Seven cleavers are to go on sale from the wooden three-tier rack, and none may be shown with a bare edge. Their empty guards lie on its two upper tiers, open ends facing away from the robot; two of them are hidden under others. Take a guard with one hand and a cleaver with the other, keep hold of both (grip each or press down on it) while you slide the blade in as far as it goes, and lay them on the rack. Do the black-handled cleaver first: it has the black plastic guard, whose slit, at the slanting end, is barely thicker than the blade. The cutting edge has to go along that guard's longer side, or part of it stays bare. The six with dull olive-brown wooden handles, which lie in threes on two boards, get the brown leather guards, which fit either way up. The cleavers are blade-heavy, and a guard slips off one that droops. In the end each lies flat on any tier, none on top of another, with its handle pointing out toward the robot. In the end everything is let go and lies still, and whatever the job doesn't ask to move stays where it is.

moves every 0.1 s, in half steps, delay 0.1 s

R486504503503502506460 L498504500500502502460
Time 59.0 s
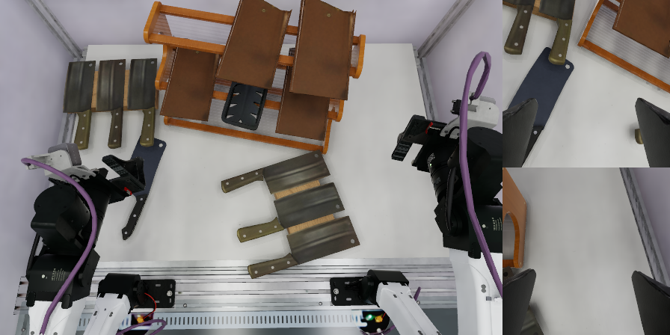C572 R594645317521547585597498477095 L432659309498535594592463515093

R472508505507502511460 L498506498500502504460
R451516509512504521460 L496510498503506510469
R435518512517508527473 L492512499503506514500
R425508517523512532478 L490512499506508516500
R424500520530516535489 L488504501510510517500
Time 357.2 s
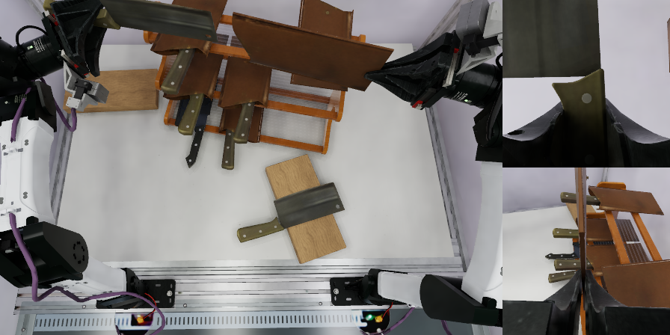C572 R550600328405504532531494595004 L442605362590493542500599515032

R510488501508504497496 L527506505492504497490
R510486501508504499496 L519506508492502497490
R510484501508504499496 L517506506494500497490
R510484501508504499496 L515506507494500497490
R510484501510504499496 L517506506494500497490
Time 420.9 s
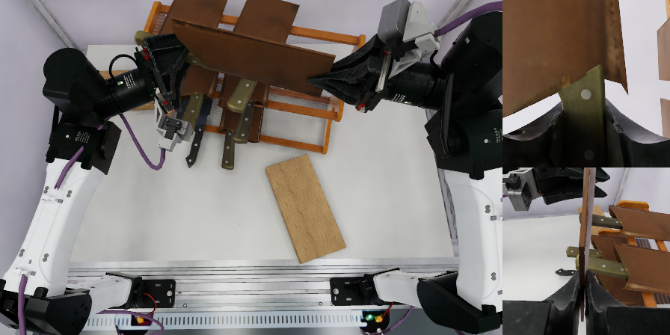C572 R526597323403506525525491597007 L481605344591497540499599511031

R500498502502500500540 L509496487502508500490
R502514500492502499515 L502494496
R502522502488502497511 L498492502
R502528504485504495505 L496492504
R502530504483504496500 L495492507502492498490
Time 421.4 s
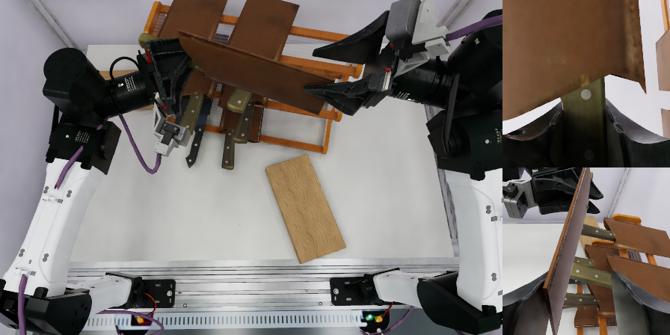C572 R525593323403502523523483596055 L483606341594497534499599512031

R504532504483504496500 L495492509502492498490
R504532504482504496500 L495492509502492498490
R504532504482504496500 L492480505506492497490
R504532504482506496500 L490466501510492495490
R512532503482506496500 L490466501510490495490
R520532500482506496500 L490468503508490495490
R538532494482506496500 L482468506508490495490
R551532489481506494500 L477470506508490495490
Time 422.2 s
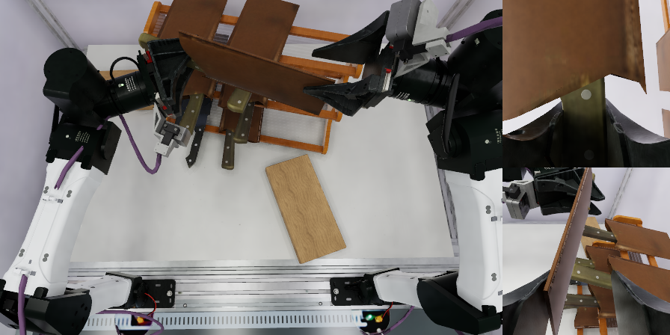C572 R525593323403501522522483596055 L483606341594497534498599512031

R565534484481506494500 L465472511508490495490
R568534477481506494500 L457474512506490497490
R573534489482512496500 L456470506501488488490
R574538499480516496500 L466466497494486480490
R581540506478520498500 L484464481485482469490
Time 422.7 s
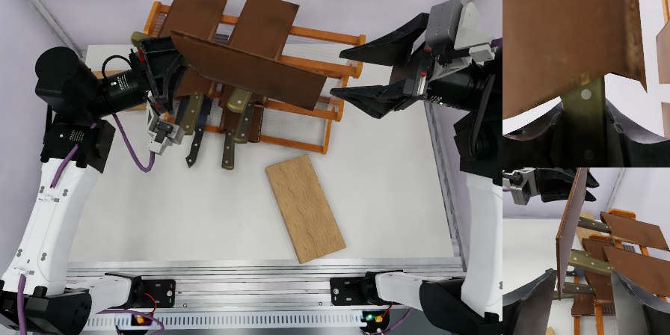C572 R536591321403502525524481595055 L479606342594497535499599512031

R587542508476520498500 L495460468478480460490
R587542506476518500474 L504454459475478450490
R583540502476516500474 L513452452474478444490
R568536499478514502481 L515456450472476440490
R558536500478512502500 L513462452472474438490
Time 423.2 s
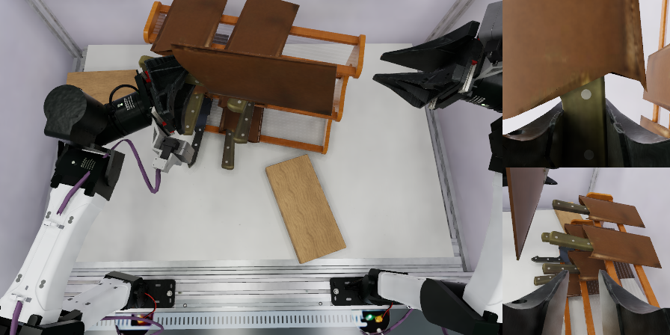C572 R552592325407502536535482592030 L484606332591487539516599496031

R549532505478512504500 L512468455470472437490
R543532508478510504500 L512472455469472435490
R531530509478508504500 L494470478479472446490
R527530513480508504500 L490472481477470446490
R526534518478510504500 L490476479477470446490
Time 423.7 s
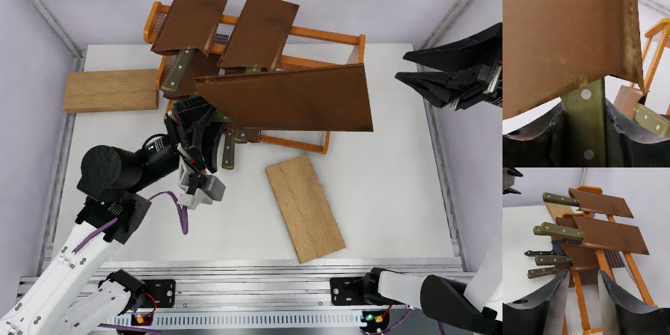C572 R560592325408502540538481590030 L494609318587476544537590477031

R524536516478510504500 L486476485479470450490
R524534518478510504500 L497482472477474452490
R522534520478510504500 L495482474475472452490
R522532518478510506500 L488480481477470454490
R520534518477510506500 L494490477474472456490
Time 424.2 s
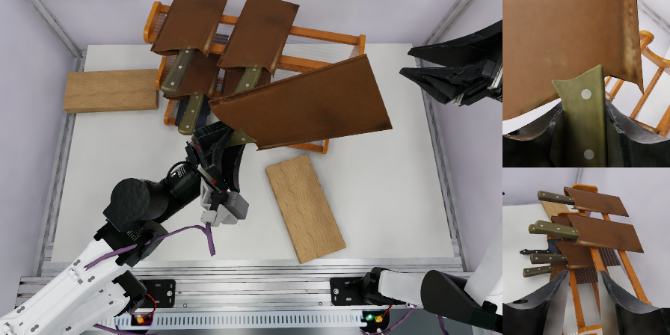C572 R562592327409502541540480590030 L502616311580475554549579464031

R520534518477510506500 L494494478472472457490
R518536520477510506500 L492496481472472459490
R518536522477510506500 L498504478470474461490
R518534520477512506500 L500512480468474463490
R516532521477512506500 L504520482464472465490
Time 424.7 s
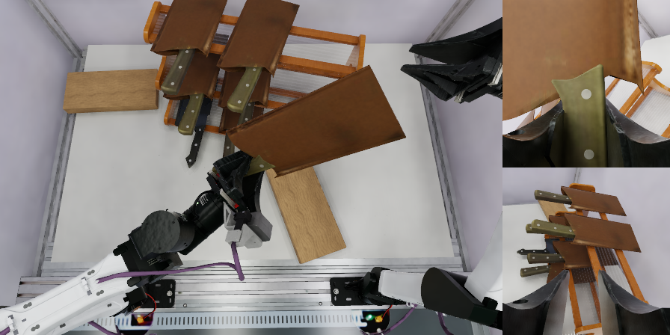C572 R562592328409502541540480589030 L508625302576481563556568453031

R514532519477512506500 L510532481463474469490
R512532517476512504500 L517546484461474474490
R510534517476512504500 L519556484460472478490
R512534517476512504500 L508538497470474479490
R510538515474512505500 L508542495468474481490
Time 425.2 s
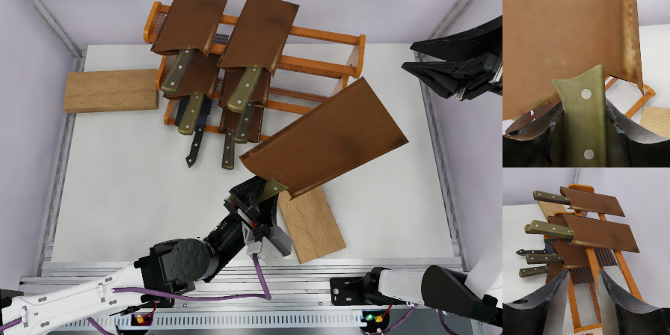C572 R562592329409502542540479589030 L515637293570492571563553444031

R505538514474512505500 L505542493468474481490
R503538514474512505500 L512548483464474479490
R503538514476512504500 L511532489472478481490
R503538512476512504500 L515536488470476481490
R503538510476512504500 L513536491468472479490
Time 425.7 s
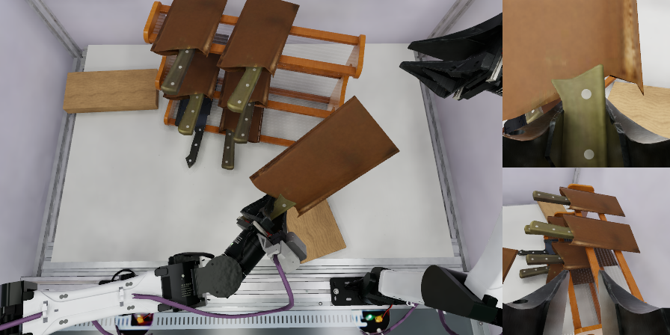C572 R562592329409502542541480589030 L519650287566507574565545438031

R501538508476512504500 L515534486466468477490
R498538504476512504500 L520538482462466478490
R496538502474512505500 L521536484459462476490
R498536500476512504500 L512520495465462475490
R495532494476512504500 L506522503465454475490
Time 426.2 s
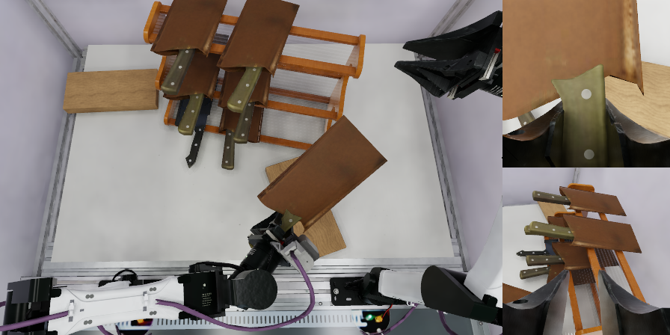C572 R560593330409502542541481589030 L524665281559525576570531436031

R495534490476512504500 L501524510466452477490
R497532492478512504500 L500510516474454478490
R497532492478512502500 L493502527476454480490
R497532494478512502500 L484494538478450480490
R497534494476512502500 L479478550480450480490
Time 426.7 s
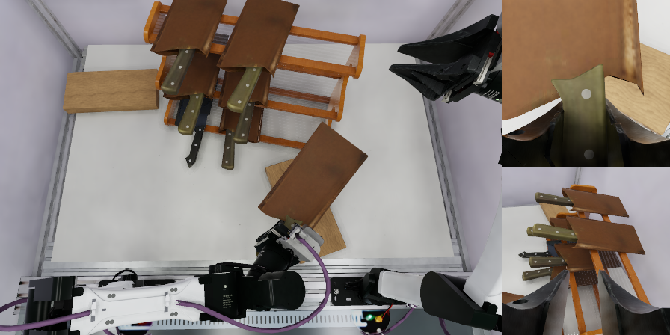C572 R558593329409502542541481589030 L524674278549542577579516441031

R497534494476510502500 L477470556486452481490
R501534492476510502500 L473470557490456485490
R503534494476512502500 L479472548497464488490
R503534494476512502500 L486474540501468490490
R503534494478512502500 L488472539503472490490
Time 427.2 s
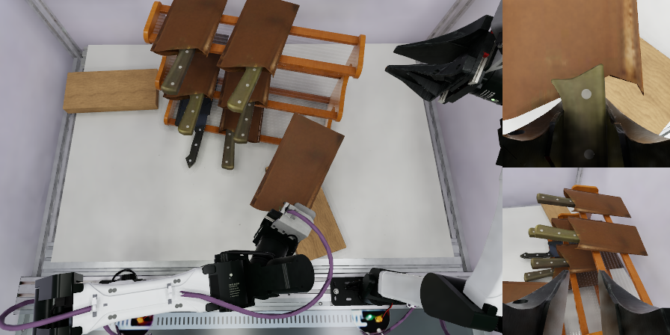C572 R556593328409503542541482589030 L521674283539549578588506452031

R503534492478510502500 L486468544505472489490
R503536494476510502500 L487462548507472489490
R504536498476510502500 L489460547509472491490
R506538499476510502500 L492460541511476491490
R506538499476510502500 L496464537511478493490
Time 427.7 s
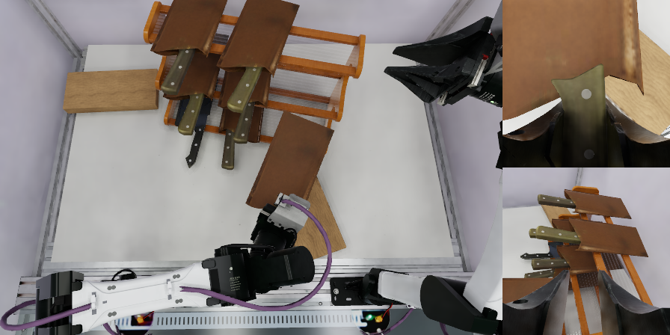C572 R556592327409503542541481589030 L519674284535552578590503457031

R508538499476512502500 L495470533513480493490
R508538499476512502500 L495470535513480493490
R508538499476512502500 L497468534515482492490
R506538499476510502500 L497468534515482492490
R506538499476510502500 L497466534515482492490
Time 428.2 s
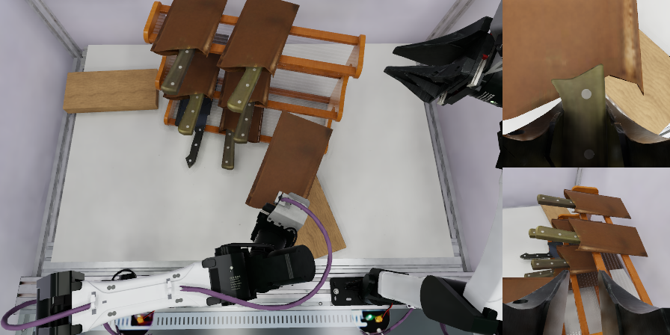C572 R556592327410503543541482589030 L519674284535553577591502458031

R506536497478508502500 L498466536515482492490
R506532497480508502500 L498466536515480492490
R506532497480508502500 L498466536515480492490
R504530498480506502500 L498466536515480492490
R504530498480506502500 L498466536516480494490
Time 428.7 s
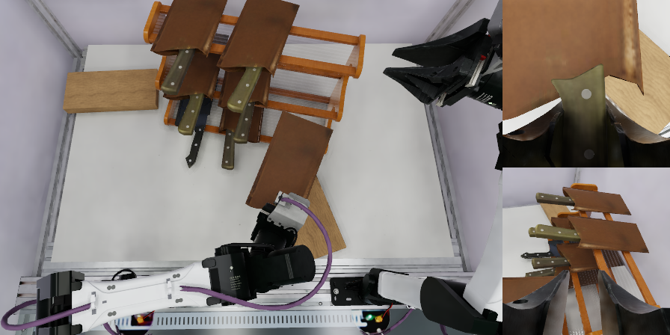C572 R556593328410503544543483589030 L519674284535553577591502458031

R504530498480506502500 L498466536516480494490
R504528498482506502500 L495468535516482494490
R504528498482506502500 L489472531516482494490
R504528498482506502500 L489472531516482496490
R504528498482506502500 L489472531516482496490
R504528498482506502500 L489472531516482496490
R504528498482506502500 L489472531516482496490
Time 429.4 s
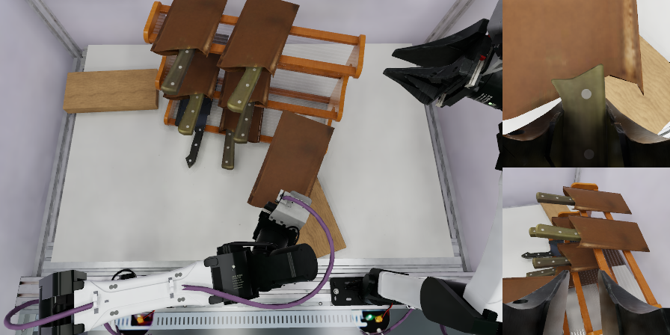C572 R556594327410504544543485589030 L520673285535553577591501458031

R504526498484504502500 L489472531516482496490
R502520498486504501500 L489472531516482496490
R502514498492502501500 L489474527516484496490
R502510498 L488480523514486499490
R500508496 L490486517510490499490
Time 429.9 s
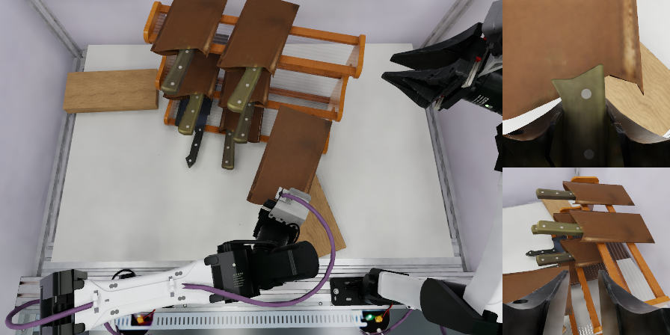C572 R556596327411506546545490589030 L520671287532550580592501462031

R500504498 L493488513508492499490
R500504498 L495490511508492499490
R500504498 L495490511508494499490
R500504498 L495490511508494499490
R500504498 L493492509508494499490
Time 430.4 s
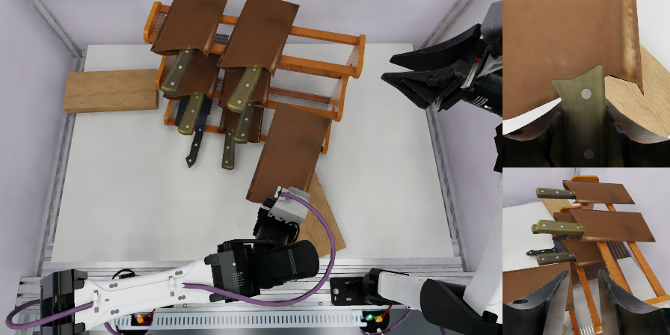C572 R557597327412506546546490588030 L520671287532550581593501463031

R500504498 L493492509508494499490
R500504498 L493492509508494499490
L493492509508494499490
L493492509508494499490
L493494509506494499490
L494496505504496500490
L494500503
L496502500
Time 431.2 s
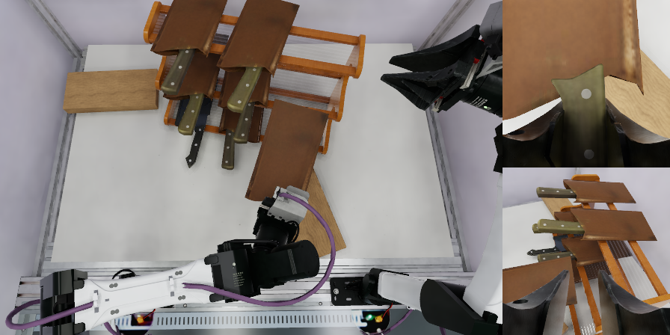C572 R556597327411506546546491589030 L519669289530547583594501465031

L496504498
L496504498
L496504498
L501506528500498504490
L506508558500496504490
L508510560500496504490
L516508565
L529500553498508502490
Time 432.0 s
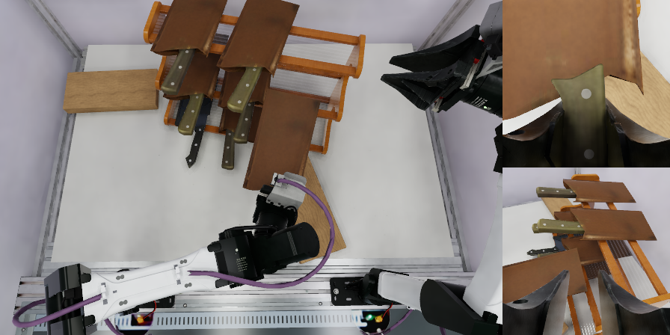C572 R557597327412506546546491588030 L518670297524546585596502472031

L540494556498512500490
L544492562498512498490
L543498566494514501490
L544504564490516501490
L547504568486516501490
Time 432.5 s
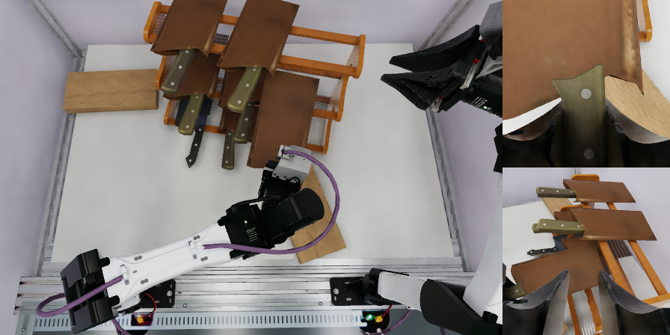C572 R557597327412506546546491588030 L521670312520546586597504475031

L549504572486518499490
L545504554486518501490
L543506552486518503490
L545506552486518503490
L544504542488520503490
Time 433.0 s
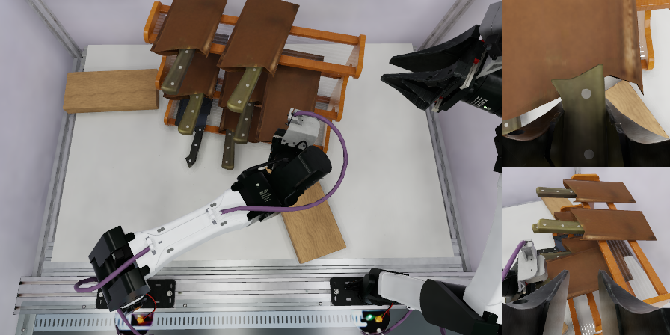C572 R557597327412506546546491588030 L526670327520549585597503475031

L547506550490518501490
L547510552490518503490
L544506538490518501490
L545512532490518501490
L539518524490518501490
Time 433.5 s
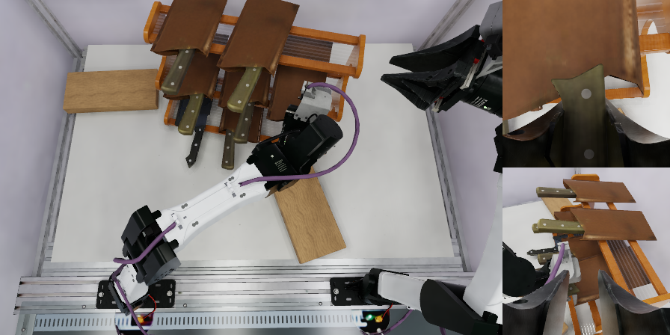C572 R557597327412506546546491588030 L532671339520550584597503475031

L538520520488518501490
L538528516488518499490
L526534503484516502490
L522536494484516502490
L521522488486516499490
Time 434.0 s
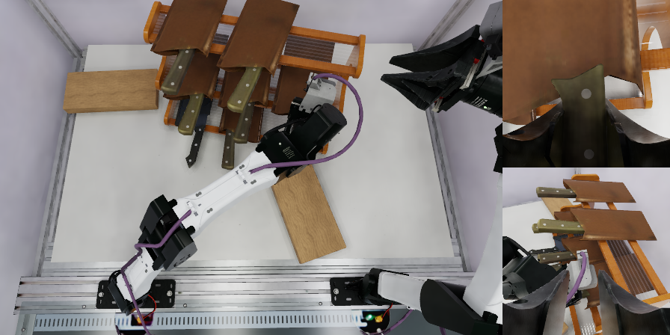C572 R557597327412506546546491588030 L535677345519555582596505474031

L521516486487516495490
L521510486489514493490
L521510490489514493490
L521514490489512493490
L517518486487512495490
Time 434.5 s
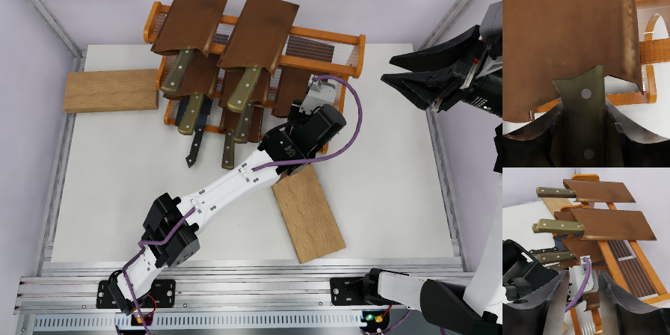C572 R557597327412506546546491588030 L535680345520557580596506472031

L514520483488512497490
L512516481488512497490
L514512483490512497490
L514512483490512497490
L514512483490512497490
L514512483490512497490
L514512483490512497490
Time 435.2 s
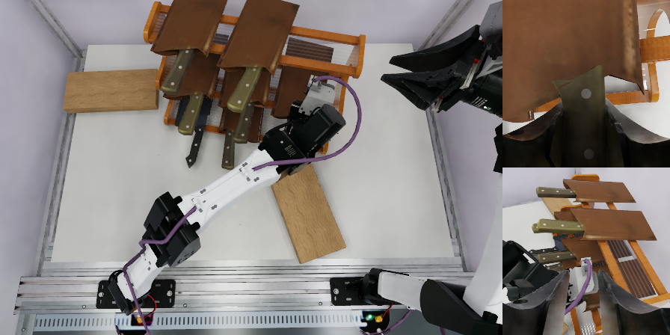C572 R557597327412506546546491588030 L535681345519558579596506472031

L512512483490510497490
L511510485492508497490
L507506489494506497490
L507506489494506499490
L507506489494506499490
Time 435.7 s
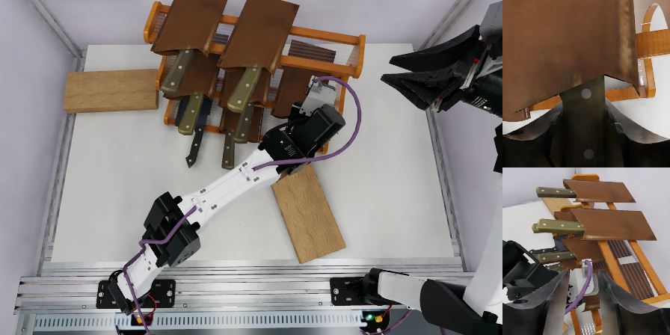C572 R557597327412506546546491588030 L536682344522560577595505470031

L507506489494506499490
L507506489494506499490
L507506489494506499490
L507506489494506499490
L507506489494506499490
L507506489494504499490
L507504489496504498490
L505504489496504498490
L505504491
L505506491
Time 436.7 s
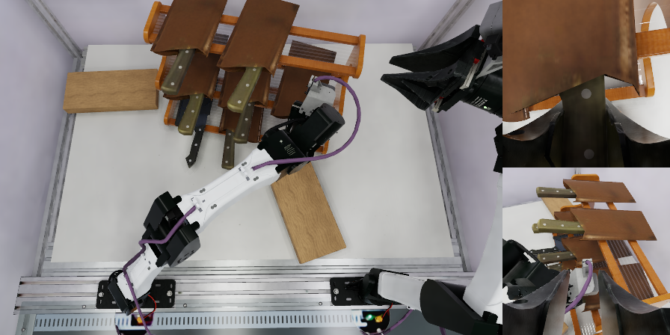C572 R557597327412506546546491588030 L536682344522560577595504469031

L503504494498502500523
L504502496500502500523
L501500494500500500522
L495502492500500504500
L490488479
L487472467
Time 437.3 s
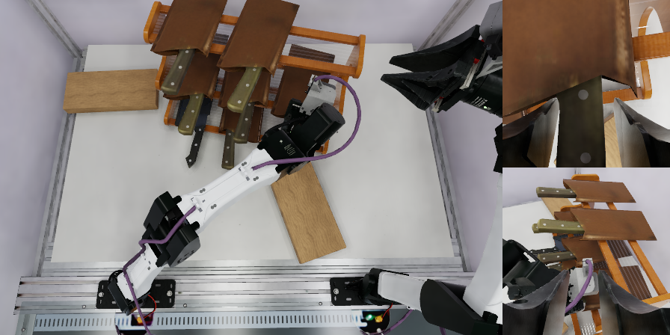C572 R557597327412506546546491588030 L536681344523559577595503469053

L479450450
L471428432
L467412413
L462408403498496504500
L456424398497494506500
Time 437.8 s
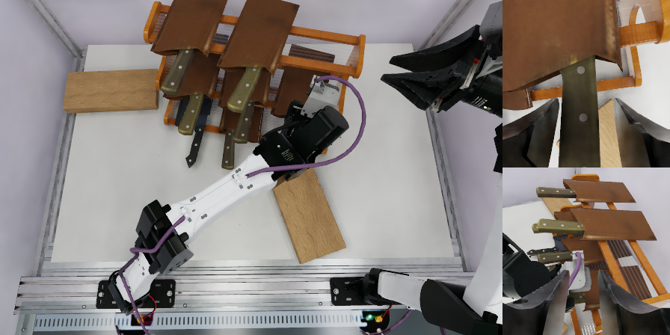C572 R557597327412506546546491588030 L536669335526558577594502467053

L452446398495494511500
L451476406495494513500
L452500418495494515500
L453522432494492517500
L459530456494492517500
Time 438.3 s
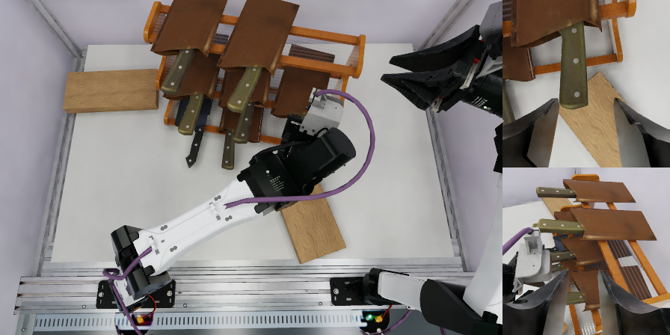C572 R557597327412506546546491588030 L532657320528557578594499466053

L464532463496492517500
L464532465496494517500
L464528461495494515500
L468520461497496512500
L468516465497494512500
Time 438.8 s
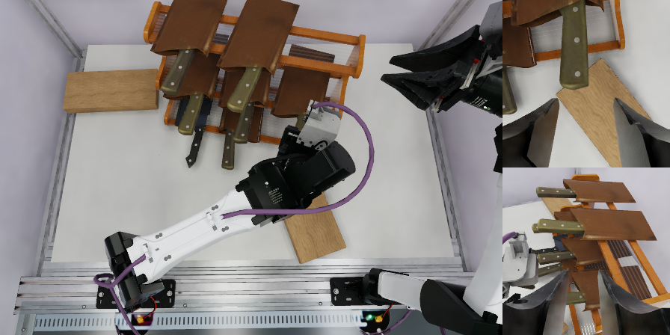C572 R557597327412506546546491588030 L531658316526558577595500467053

L467518467497494512500
L467520469497494514500
L467524473497496514500
L468524477497496514500
L470524481497496514500
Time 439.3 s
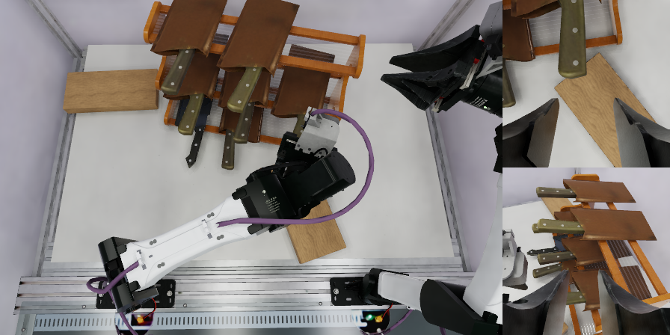C572 R557597327412506546546491588030 L530657313527558577595500468053

L472524485499496514500
L473524487499496514500
L475524486497496514500
L475522486499496514500
L477520486499496514500
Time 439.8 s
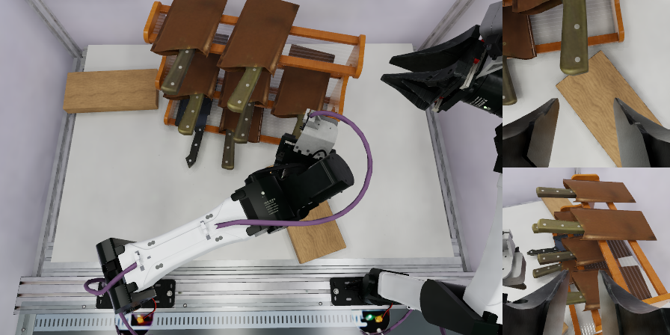C572 R557597327412506546546491588030 L530658312526558577595500468053

L477520486499496514500
L477520488499496512500
L477520488497496512500
L477520488497496512500
L477520488497496512500
L477520488497496514500
L477520488499496514500
L479518488499496512500
L483516490499498510500
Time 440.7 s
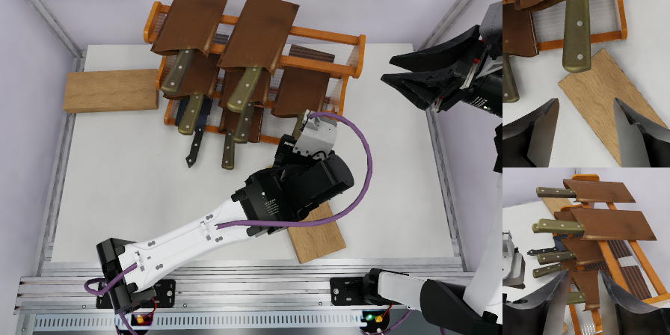C572 R557597327412506546546491588030 L529658312525559577595502469053

L483516492499498510500
L481516492499498510500
L481516492499498510500
L481516492499498510500
L481516492499498510500
L481516492499498510500
L483516492499498508500
L489510493499498506500
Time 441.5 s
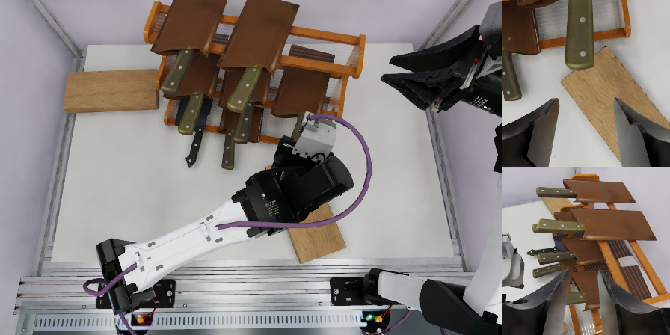C572 R557597327412506546546491588030 L528659311523559577595504469053

L494504497
hold
hold
hold
hold
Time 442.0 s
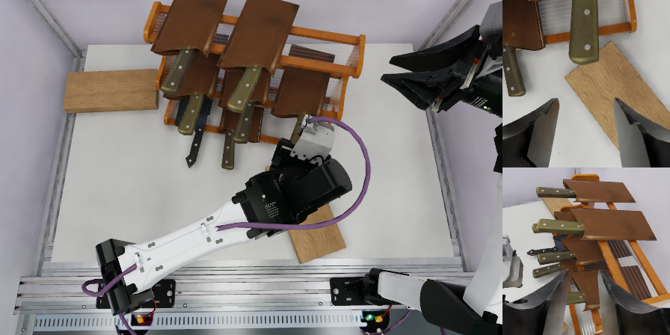C572 R557597327412506546546491588030 L526661310521560577595506469053

hold
hold
hold
L502498500
L502498500
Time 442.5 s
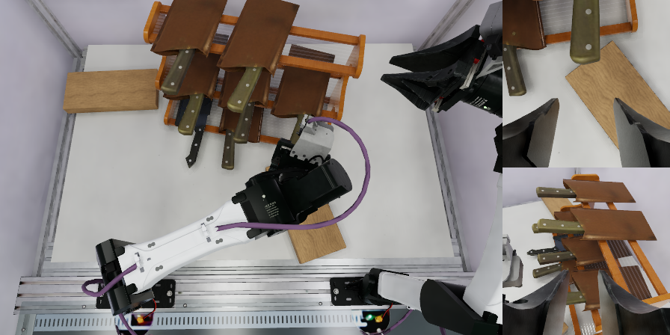C572 R557597327412506546546491588030 L526661310521560577595506470053

L502498500
hold
hold
hold
hold
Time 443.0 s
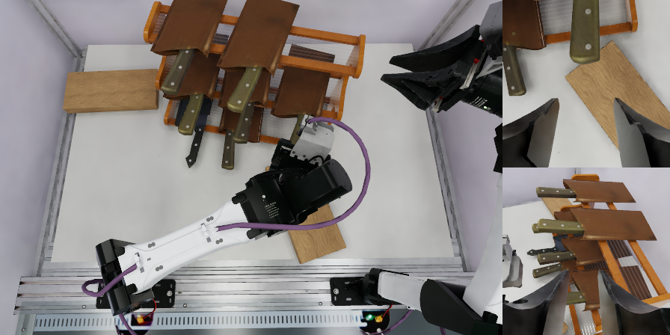C572 R557597327412506546546491588030 L526661310521560577595506470053

done
